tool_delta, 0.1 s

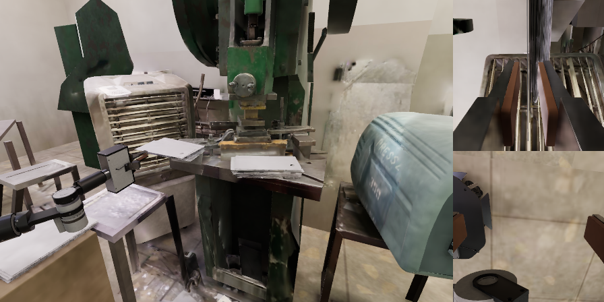R 543 203 -1, 1 100 -1, 94 -1 -33, 74. L -319 303 773, 42 -5 91, 1 100 5, 11. Base. Head 19 20. Camera 358, 0 35 94, 100 0 0

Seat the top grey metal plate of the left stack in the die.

R500500500 L500500503500500500501 B500500500
